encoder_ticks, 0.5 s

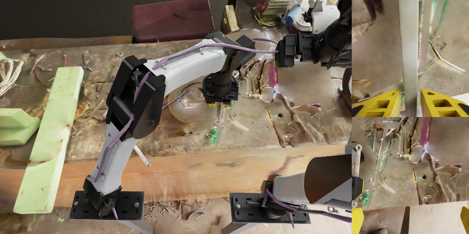R joints -13 78 97 -83 -5 -11, 276 -276 301, 44 -1 -90, -1 -100 1, 94. L joints -48 125 110 -69 1 -39, 297 -104 93, 5 -9 -100, -16 -98 8, 19. Camera -120 -2 710, 51 5 -86, 2 -100 -4
1905,2930,3147,1102,1990,1924,94,1502,3474,3301,1261,2061,1606,19

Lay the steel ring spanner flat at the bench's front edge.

1905,2930,3147,1102,1990,1924,94,1440,3661,3442,1242,2045,1410,0
